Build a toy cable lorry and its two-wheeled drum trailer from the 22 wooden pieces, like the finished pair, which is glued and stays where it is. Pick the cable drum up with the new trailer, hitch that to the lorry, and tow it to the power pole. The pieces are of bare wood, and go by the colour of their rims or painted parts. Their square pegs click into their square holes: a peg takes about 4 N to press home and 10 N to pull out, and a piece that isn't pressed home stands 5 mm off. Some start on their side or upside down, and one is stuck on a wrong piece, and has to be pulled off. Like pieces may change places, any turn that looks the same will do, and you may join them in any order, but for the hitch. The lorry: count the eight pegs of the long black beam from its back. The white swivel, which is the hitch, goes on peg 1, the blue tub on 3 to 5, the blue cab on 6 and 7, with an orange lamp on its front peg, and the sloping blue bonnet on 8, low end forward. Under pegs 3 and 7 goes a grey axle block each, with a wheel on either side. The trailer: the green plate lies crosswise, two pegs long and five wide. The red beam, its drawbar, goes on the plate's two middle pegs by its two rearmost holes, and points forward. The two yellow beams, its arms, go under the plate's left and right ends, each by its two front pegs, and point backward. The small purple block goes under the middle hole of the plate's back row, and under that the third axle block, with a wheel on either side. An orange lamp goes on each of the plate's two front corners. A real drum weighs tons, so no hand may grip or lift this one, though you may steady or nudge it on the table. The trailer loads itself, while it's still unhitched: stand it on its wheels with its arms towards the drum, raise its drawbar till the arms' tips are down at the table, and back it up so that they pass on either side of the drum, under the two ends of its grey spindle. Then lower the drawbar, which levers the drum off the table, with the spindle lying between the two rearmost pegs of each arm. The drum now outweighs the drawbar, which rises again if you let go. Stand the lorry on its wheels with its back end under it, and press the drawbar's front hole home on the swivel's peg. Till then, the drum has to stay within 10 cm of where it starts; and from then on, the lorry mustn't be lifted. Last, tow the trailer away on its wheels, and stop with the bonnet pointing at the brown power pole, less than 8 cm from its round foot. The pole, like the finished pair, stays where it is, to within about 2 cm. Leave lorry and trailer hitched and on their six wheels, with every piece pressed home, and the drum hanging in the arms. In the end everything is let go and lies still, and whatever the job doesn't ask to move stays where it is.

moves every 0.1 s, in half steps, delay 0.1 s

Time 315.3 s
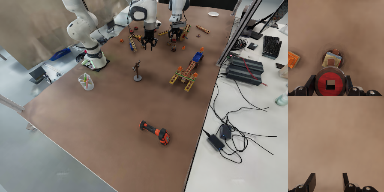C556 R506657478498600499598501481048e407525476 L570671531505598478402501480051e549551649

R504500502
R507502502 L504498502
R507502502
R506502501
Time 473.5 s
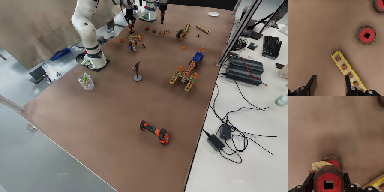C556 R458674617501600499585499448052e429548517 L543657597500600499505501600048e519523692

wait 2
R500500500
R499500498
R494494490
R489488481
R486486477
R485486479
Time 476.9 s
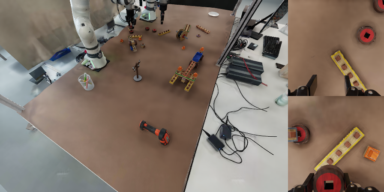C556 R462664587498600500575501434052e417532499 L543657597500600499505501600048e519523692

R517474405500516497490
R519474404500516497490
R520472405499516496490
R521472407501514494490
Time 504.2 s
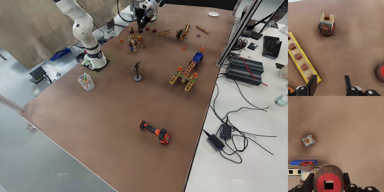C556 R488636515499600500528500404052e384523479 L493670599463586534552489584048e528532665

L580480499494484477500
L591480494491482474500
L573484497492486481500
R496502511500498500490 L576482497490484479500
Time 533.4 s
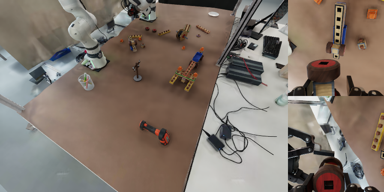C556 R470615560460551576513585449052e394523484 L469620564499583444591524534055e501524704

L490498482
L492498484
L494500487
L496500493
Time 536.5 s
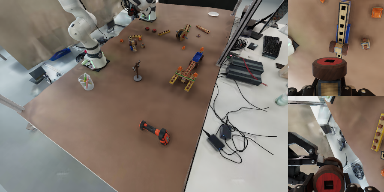C556 R471615560461551576513585449052e394523484 L468619562498583444590526534033e502524701

L500500500500500500469
L500500500500500500469
L500500500500500500469
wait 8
R498500501
R500500500 L500500503
R500500500502500499516
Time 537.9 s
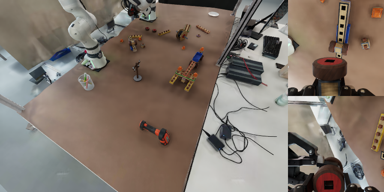C556 R471615560461551576513585449052e394523484 L468619562498583444590526534032e502524701

R500500500502500499516
R500500500502500499516
R500500500500500500509
hold
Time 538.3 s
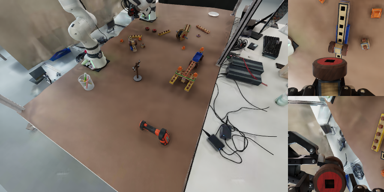C556 R470615560461551576514585450067e394523484 L468620562498583444590526534032e502524701

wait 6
R508490485 L497506505
R515484474 L493510511
R515482472 L493510511
R514476467 L492508512
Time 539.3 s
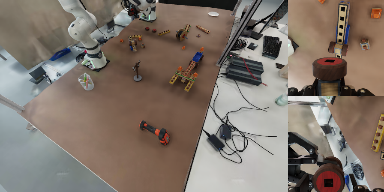C556 R471614559461551577513586450068e394523483 L467620563498583444591525534032e502524702

R514476467 L493506511
R511478467 L493506511
R511480467 L494504508
R508480470 L494504508
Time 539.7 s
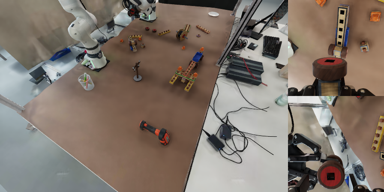C556 R473612556462550578512586451068e395523483 L467621565498583444591525534032e501524703

R510482471 L494504508
R508482472 L494504508
R508484472 L492504506
R505486478 L494502505
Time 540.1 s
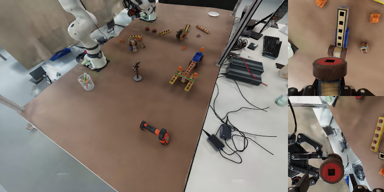C556 R474610554462550578513586451068e395523482 L466622566498583444591525534032e501524703

R503488482 L494502502
R502492483 L496502501
R500492484 L496502501
R500492484 L496500501
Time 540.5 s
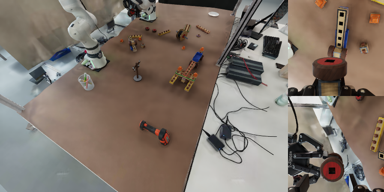C556 R475610553462550577513586451068e395523482 L466622566498583444591525534032e501524704

R503492487 L496500501
R502494493
R500498497
hold
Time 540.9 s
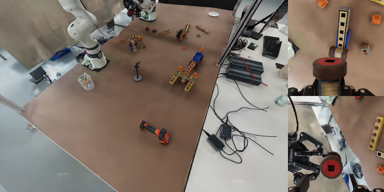C556 R475609551461551576514586450068e395523482 L465622566497583444590526534032e501524704

hold
L503500497
L503500497
hold
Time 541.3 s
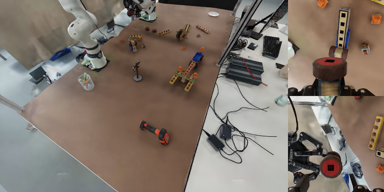C556 R475609551461551576514585450068e395523482 L466622566498583444590526534032e500524704

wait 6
R505504491496500495500 L499506498504496502490
R510508481491500495500 L499512498507492505490
R520514465481500490500 L496522498512482511490
R530518452473502483500 L492532496514474517490
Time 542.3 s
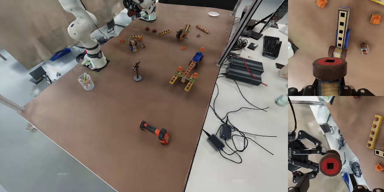C556 R475610550460553575515584448068e395523482 L466623566498583444590526536032e500524703

R542524438464502478500 L486544496521466522490
R546528430458504475500 L482550494525462524490
R549530425457502473500 L481552493527458527490
R550532422454502473500 L480552488527456527490
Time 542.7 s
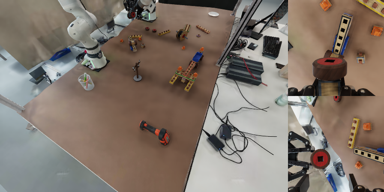C556 R479613541465568564521572434068e392523483 L466629567499586449580531551032e500525699

R551532421454502473500 L481552487528454524490
R551532421454502473500 L480552485528454524490
R551532421454502473500 L480550485528454524490
R551532421454500473500 L479548484527452527490
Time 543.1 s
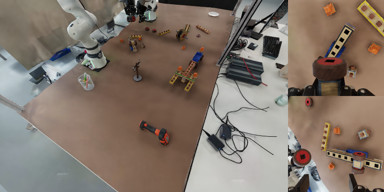C556 R486618528475585546529552419068e389523485 L465637567501591458564531570032e506525689

R550532422456500472500 L480550483528452524490
R548532421456500472500 L482556484528452521490
R544534424458500475500 L481560487528450518490
R539534425460500476500 L483564488528450515490
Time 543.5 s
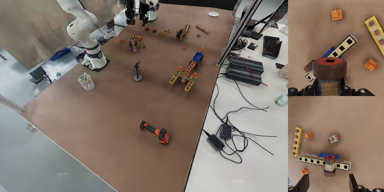C556 R493622517486596524534528410068e387524487 L463642566499595468543530585032e518527677

R533532436465500480500 L484564487527450511490
R526528444469498482500 L487566487526450509490
R521524456476498484500 L488566486526448507490
R516520466483498486500 L490566485525448505490
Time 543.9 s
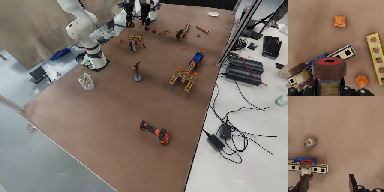C556 R498625507495600507535508407068e387524489 L461650565497598479519521596032e523531666

R510514478488498489500 L492566484525448502490
R507510486494498492500 L493568485526448499490
R504508492496498495500 L491566486526450499490
R503508495 L493564488524452498490
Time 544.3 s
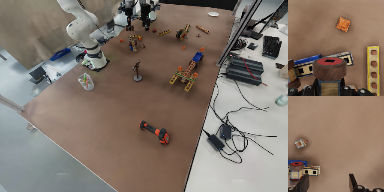C556 R499626504498600501535502407068e386524489 L459658565497599490492510599032e524537657

R503508495 L494558490522460498490
R503508497 L495554491517468496490
R503508497 L498546494515476496490
R500506497 L499538496513482494490
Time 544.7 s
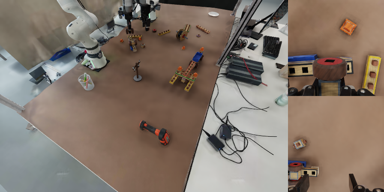C556 R499627504499600501536501407068e386524490 L458663563497600495478504598032e524541651

L502536499510486494490
L502534499508490494490
L504536499508492494490
L504536499508492494490
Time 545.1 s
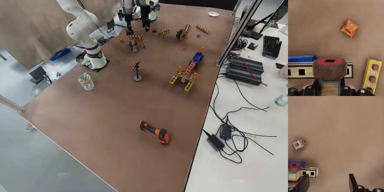C556 R499628504500600500536500407068e386524490 L457667564497600498474501597032e524543649

L505530496505494493490
L505526496505494493490
L505522496505494493490
L505518496505494493490
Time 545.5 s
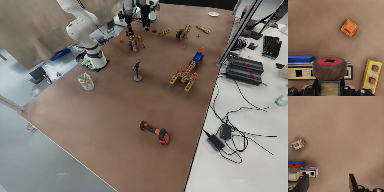C556 R499628504500600500536500407068e385524490 L457668564496600499473500596032e523544648

L506518495504494492490
L505518496504496492490
L505518496503496495490
L503512497
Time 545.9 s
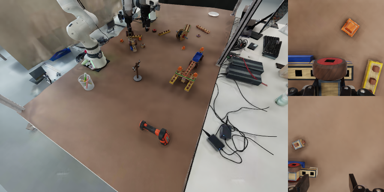C556 R499628504500600500536500407068e385524490 L458669564498600500472500596032e523545647

L505508496
L506502498
L504498499
L503496500
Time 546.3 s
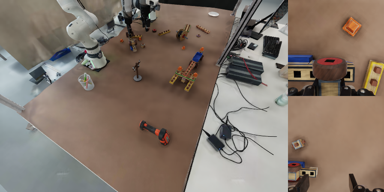C556 R499628504500600500536500407068e385524490 L458671563499600501471499596032e522546646

L501496502
L501496502
L501496502
L501496502
L501496502
L501496502
L501496502
L501496502
L501496502
L501498502
L501498504
hold
L501500504
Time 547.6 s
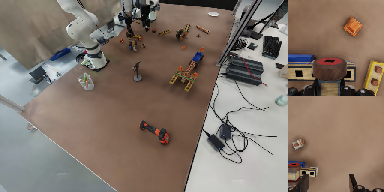C556 R499628504500600500536500407068e385524490 L458671563499600500471500596032e522546646

L501500504
L501502504
L503502503
L503504503502502499490
L503506500
L502506499
L500508497
L500508497
L500510497
L500510497
L500510497
L499510496
L501510494
L499510496
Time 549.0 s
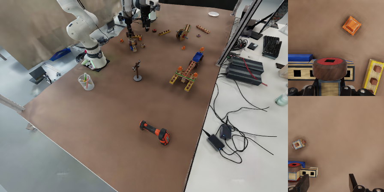C556 R499628504499600500536500407068e386524490 L458671563500600501471499596032e522546646

L499510496
L496510495
L495508497
L493506495
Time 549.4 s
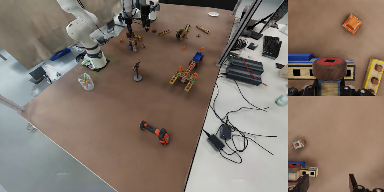C556 R499628504499600500536500407068e386524490 L459672564500600501471499596032e522547645

L494502492
L495498491
L497498490
L497498490
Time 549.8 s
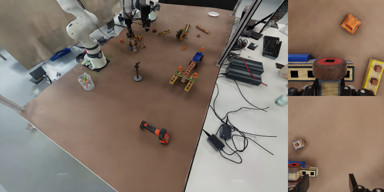C556 R499628504499600500536500407068e386524490 L459673564500600501472499596032e522547645

L496498493
L495500494
L496500495
hold
